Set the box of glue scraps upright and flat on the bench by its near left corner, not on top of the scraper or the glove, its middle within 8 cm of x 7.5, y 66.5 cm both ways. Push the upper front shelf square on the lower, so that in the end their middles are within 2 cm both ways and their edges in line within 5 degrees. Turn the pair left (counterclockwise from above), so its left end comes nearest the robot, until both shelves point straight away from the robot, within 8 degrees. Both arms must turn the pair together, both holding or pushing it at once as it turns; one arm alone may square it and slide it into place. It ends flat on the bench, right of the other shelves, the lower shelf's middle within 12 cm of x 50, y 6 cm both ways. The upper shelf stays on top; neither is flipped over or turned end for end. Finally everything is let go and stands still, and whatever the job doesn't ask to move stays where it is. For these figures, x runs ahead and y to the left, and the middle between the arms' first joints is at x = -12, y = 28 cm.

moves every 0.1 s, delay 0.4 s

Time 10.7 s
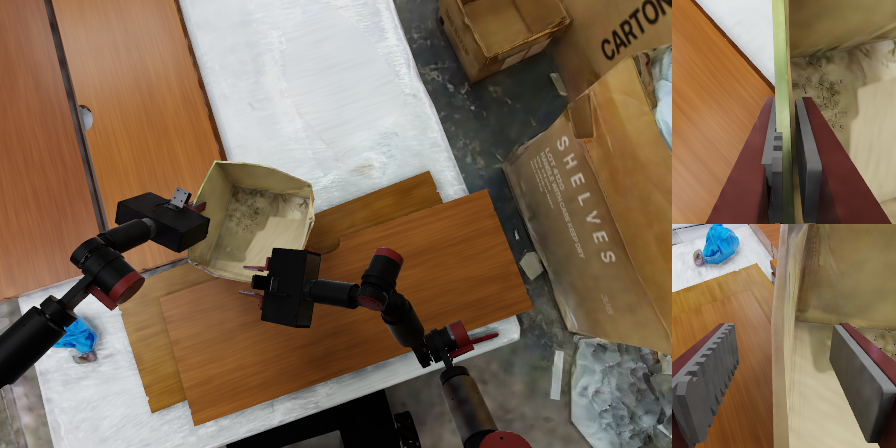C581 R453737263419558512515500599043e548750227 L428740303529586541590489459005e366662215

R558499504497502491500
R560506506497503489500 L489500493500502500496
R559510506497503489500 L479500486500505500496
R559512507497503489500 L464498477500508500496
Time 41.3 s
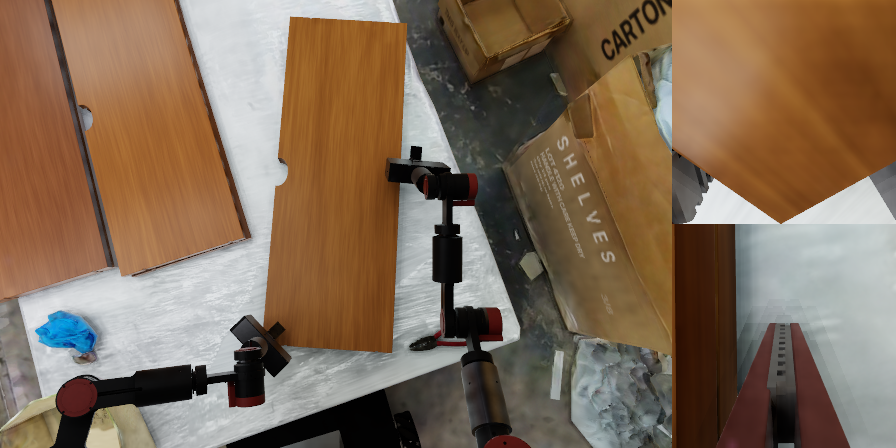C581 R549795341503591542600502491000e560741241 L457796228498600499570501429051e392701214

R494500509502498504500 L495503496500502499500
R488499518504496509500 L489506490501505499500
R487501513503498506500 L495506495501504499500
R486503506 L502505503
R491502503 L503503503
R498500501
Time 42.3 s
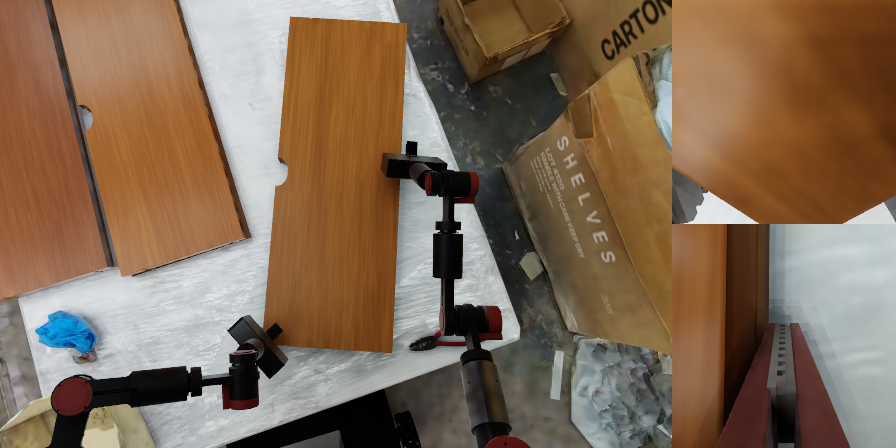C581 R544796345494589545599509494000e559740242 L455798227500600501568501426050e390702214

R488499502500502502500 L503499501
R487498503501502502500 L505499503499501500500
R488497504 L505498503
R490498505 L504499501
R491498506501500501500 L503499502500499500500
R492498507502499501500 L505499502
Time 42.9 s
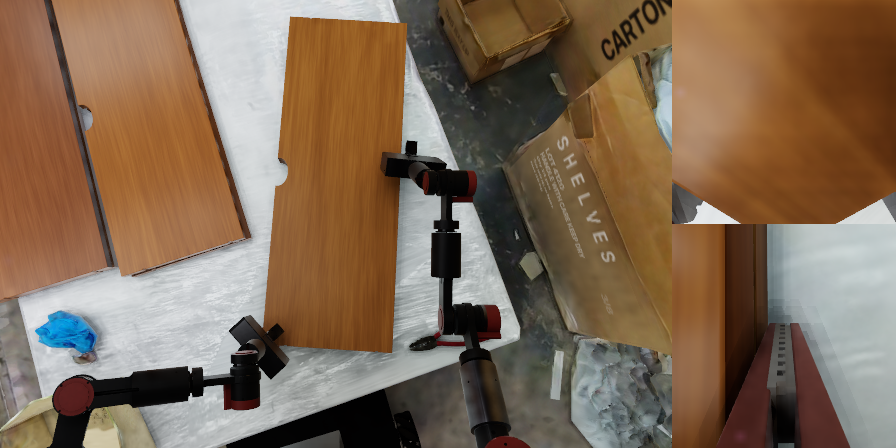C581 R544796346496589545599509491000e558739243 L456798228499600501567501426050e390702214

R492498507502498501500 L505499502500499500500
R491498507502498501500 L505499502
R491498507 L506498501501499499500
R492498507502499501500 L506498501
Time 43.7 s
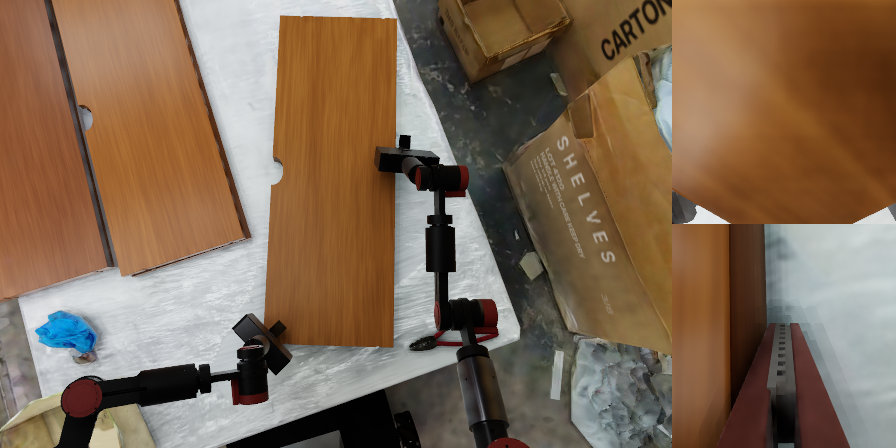C581 R540797350496588547599508494000e556737245 L457798229497600500570502429051e394702214

R492498507503499501500 L506499501500499499500
R492497507503499501500 L507499501
R491498507502498501500 L507499501501499499500
R492498508502498502500 L507498501501499499500
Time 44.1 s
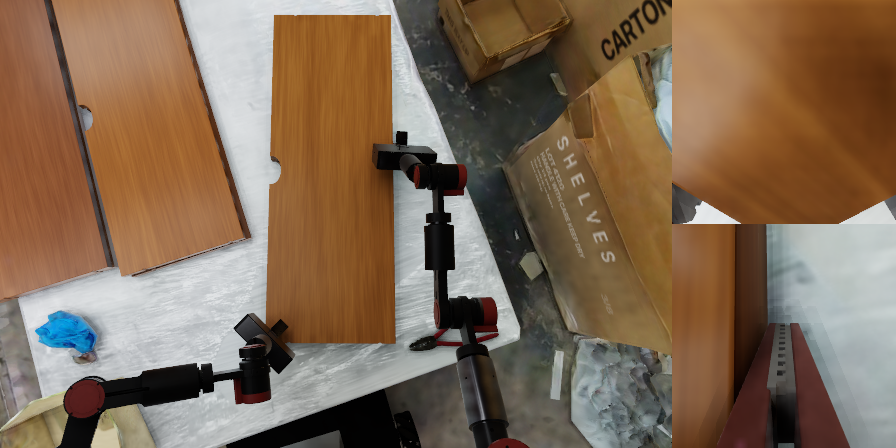C581 R538796353494586550600509498000e556736246 L459797229498600499572501431051e395702213

R492497508503498502500 L507498501500499499500
R492498507503498501500 L507499500500499499500
R492498507503498501500 L507499500500499498500
R492497507503498502500 L507498501500499498500
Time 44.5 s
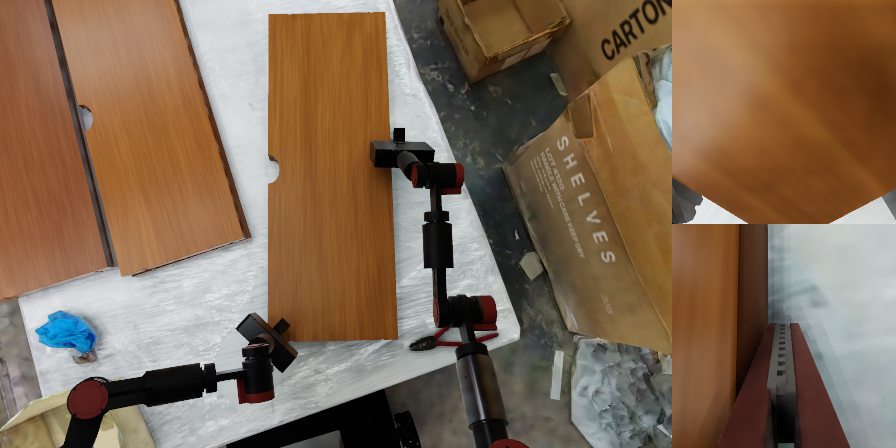C581 R536796356493585553600508501000e555735247 L460797229498600500574502433051e396702213

R478495512505496503500e493496503 L508498501501499499500
R489498508503499502500 L509498501501498499500
R491498506502498501500 L509499500
R492498506502498501500 L509499500500499498500
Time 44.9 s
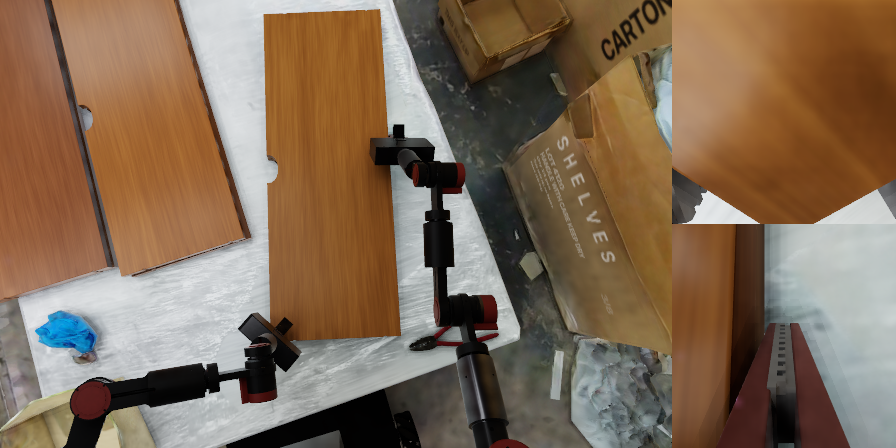C581 R536795359491583556600508503000e555735247 L462797230499600500576501435051e398702213

R491498506502498502500 L509498500
R492498506502498502500 L509498500500499498500
R492498505502498501500 L509498500501499498500
R492498504502498501500 L510498499501499498500
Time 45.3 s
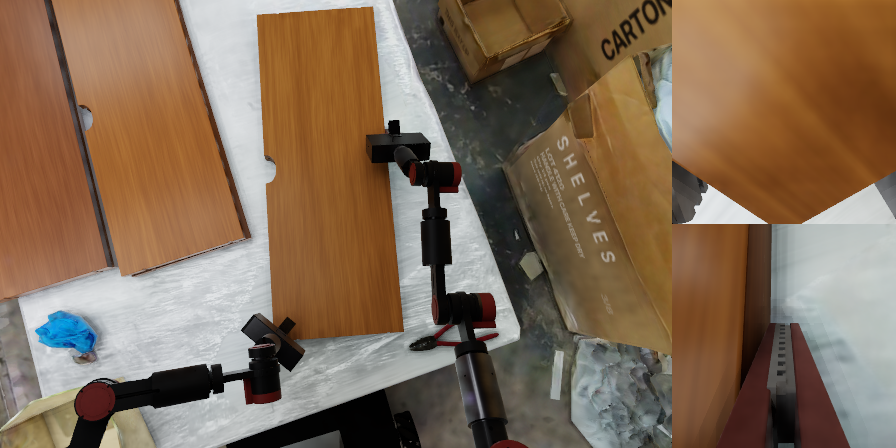C581 R533795362489580559599508507000e554734248 L464796230499600500578501438051e399702212

R493498505502497501500 L510499499500499498500
R493498504501497501500 L510498500500499499500
R493498504501498502500 L511498499500499498500
R493498504 L510498499
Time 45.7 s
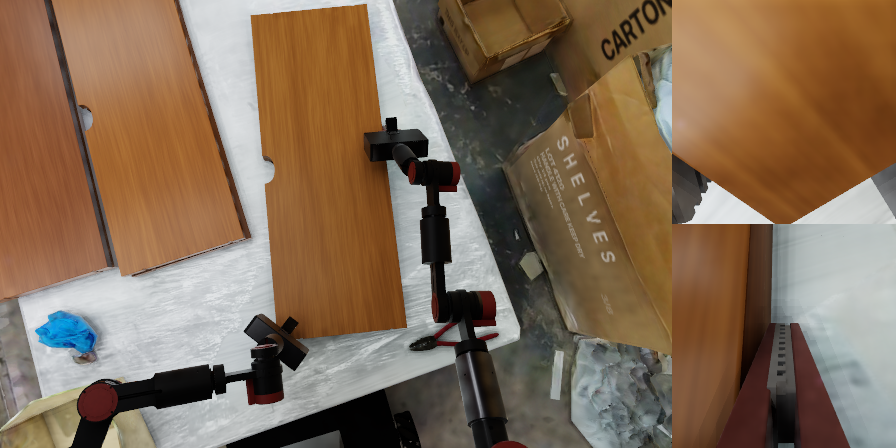C581 R531795365487578561599508511000e554732249 L467796230501600501580500441051e401702212

R494498504500498501500 L509498499501499498500
R494498503 L509499499
R494497503500498501500 L509499499500500499500e504506497
R495498503 L510498499500499498500e504506497
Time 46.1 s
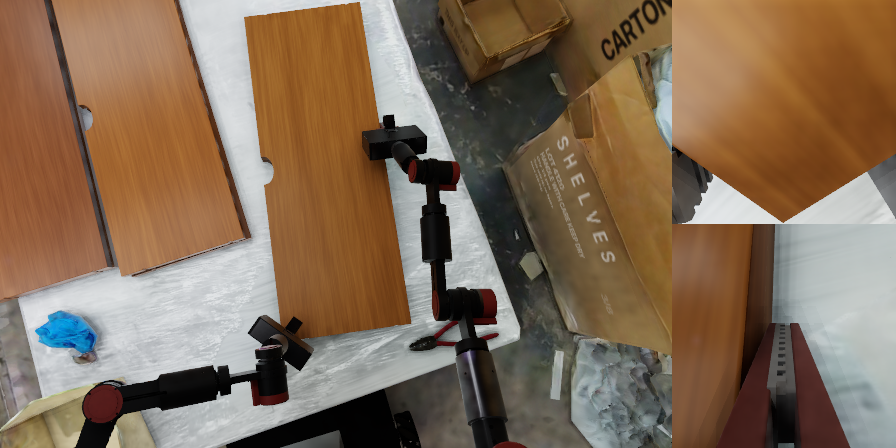C581 R530794367484577562599508515000e554731251 L470796230502600501582499443051e403702211

R495498503500498501500 L510498498
R494498503 L509498499500500498500
R495498503500498501500 L509498499500499498500
R495498502 L509499499
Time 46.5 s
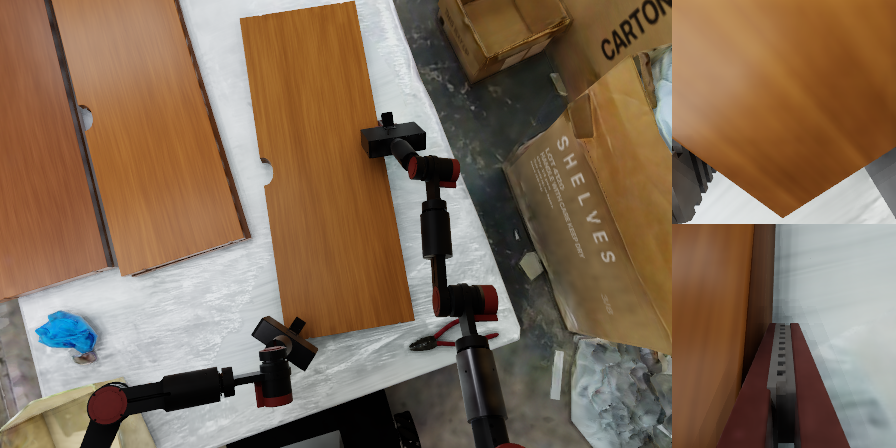C581 R528794368483577561598508518000e554729253 L472795230503600502584499446051e404703210

R495498502500498501500 L510499499500500499500
R502498502 L505497495
R508496503 L501497492
R510496503 L499497493
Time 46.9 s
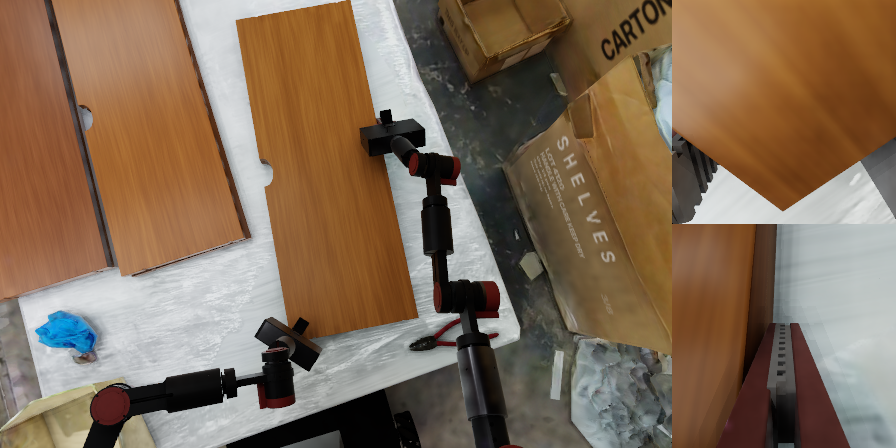C581 R528794369481577561597507521000e554726254 L475795229504600502585498448051e405704210

R510497503 L500497496
R508478502 L499477498
R506458501 L499458498
R504474501 L499473500
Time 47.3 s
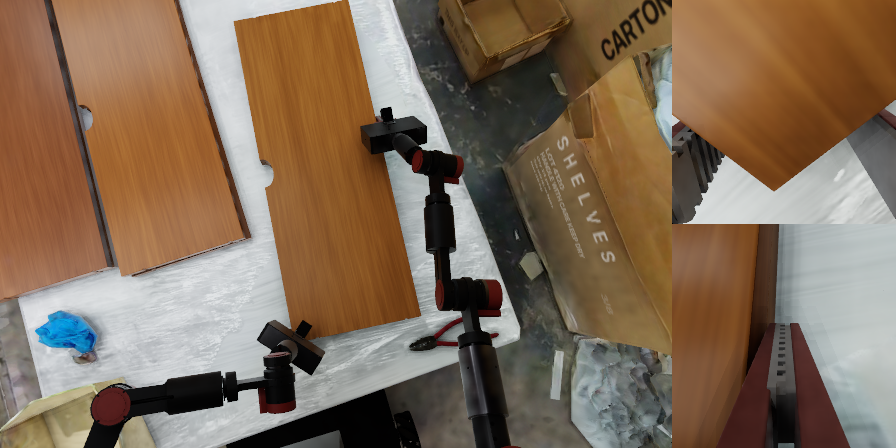C581 R528792371478577561597509523000e555725255 L476794227506600502585497447051e405703210

R501495501 L502494502
L503500503
L503499503
L500500500
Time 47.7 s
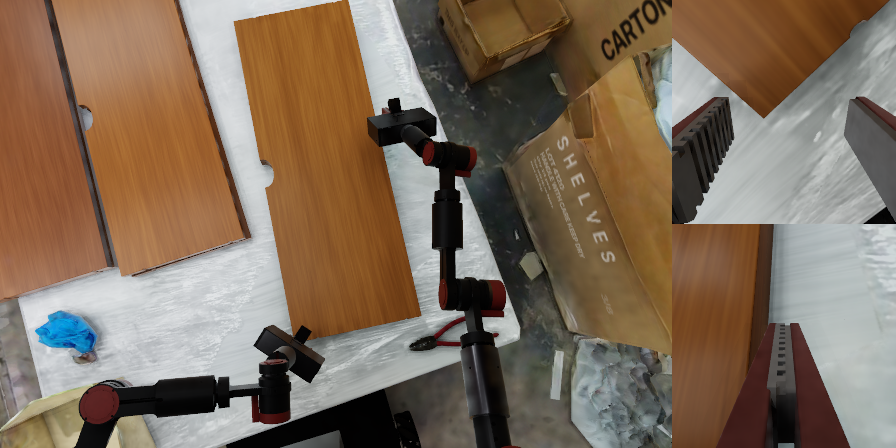C581 R531781372478576561597510523000e556725256 L477783226507600502584496447050e403699212

L500500500
hold
hold
hold
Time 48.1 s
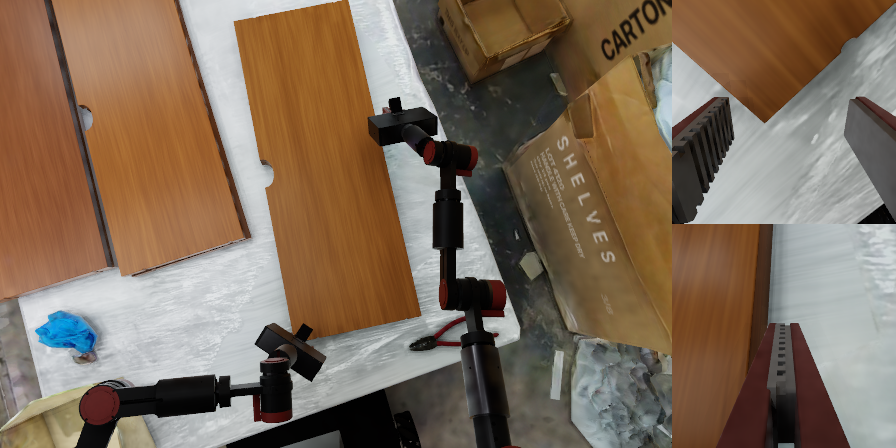C581 R531781372478576561597510523000e556725256 L478783227507600502585496447050e404698212

hold
hold
hold
R504489497 L499489499500500500514
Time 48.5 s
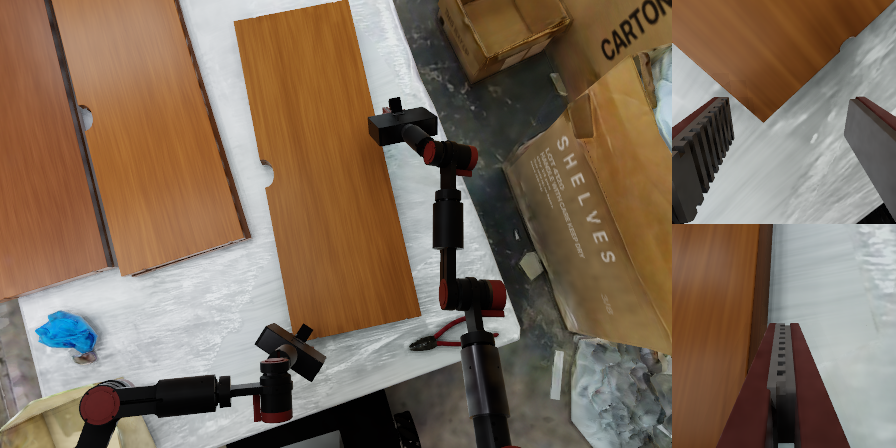C581 R531781372478576561597510523000e557725255 L478783227507600502585496447050e404697212

R508477493 L498477497
R519466485500500500525 L488464498
R529459478500500500525 L479454498
R534460476500500500540 L469457502
R535463474500500500537 L462463505
R527472480500500500539 L469473505500499500506
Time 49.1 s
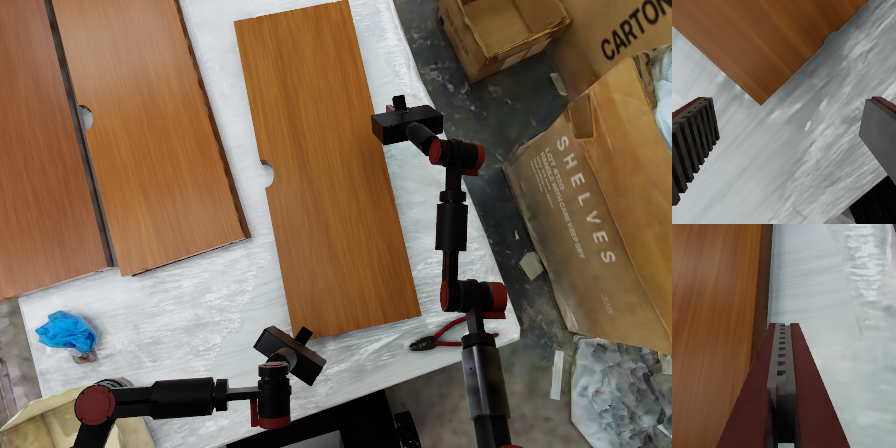C581 R534773369478576561597510523004e558727254 L477776225507600502584495446064e402694213

R519481487500500500527 L479482503500499500506
R509491494500500500514 L490491502
R502498499 L498498501
hold
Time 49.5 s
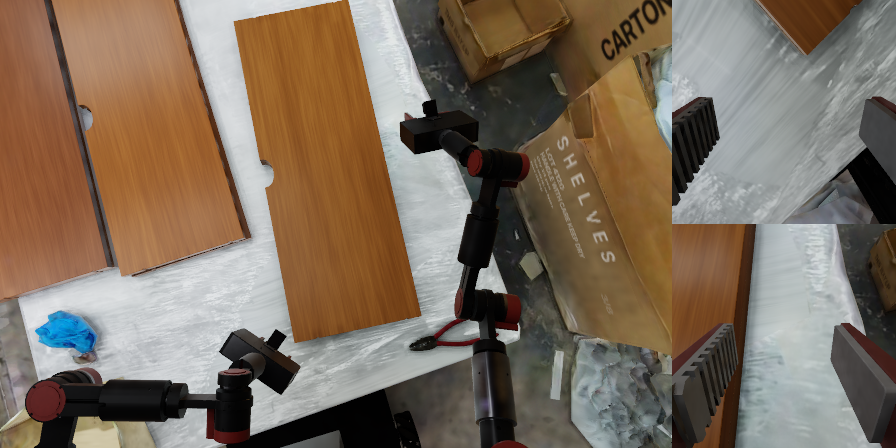C581 R548756359478576561597509523050e566731250 L464759226507600502584495447066e390686217

hold
hold
hold
hold
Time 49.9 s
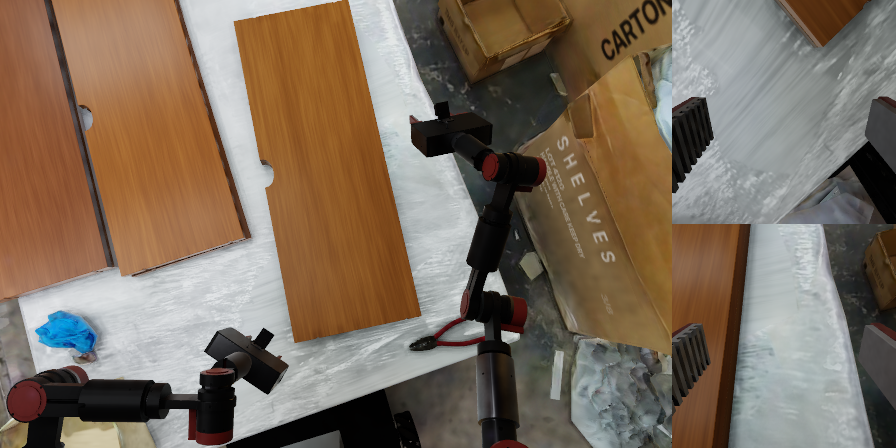C581 R552753357478576561597509522070e569732250 L460755226507600502585495447069e385684218

hold
hold
hold
hold
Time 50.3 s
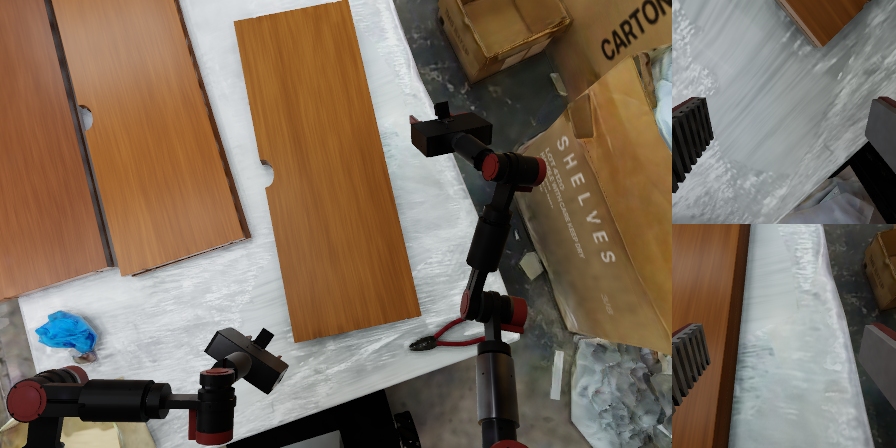C581 R552753357478576561597509522070e569732250 L460755226507600502585495447069e385684218

hold
hold
hold
hold
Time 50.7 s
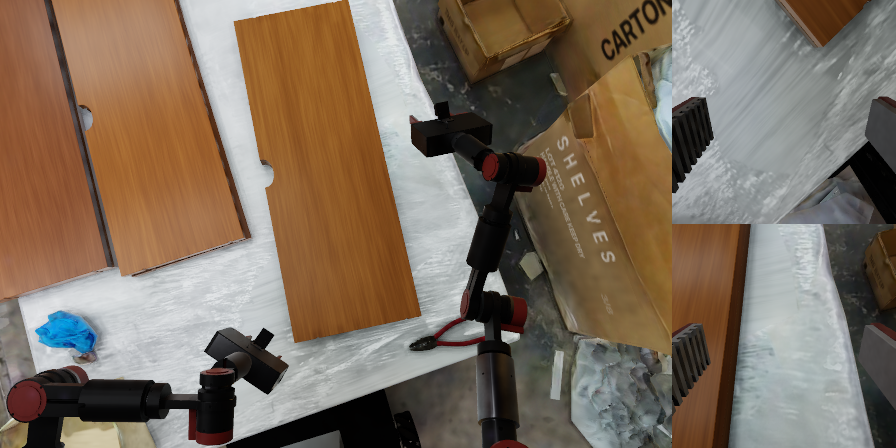C581 R552753357478576561597509522070e569732250 L460755226507600502585495447069e385684218

done
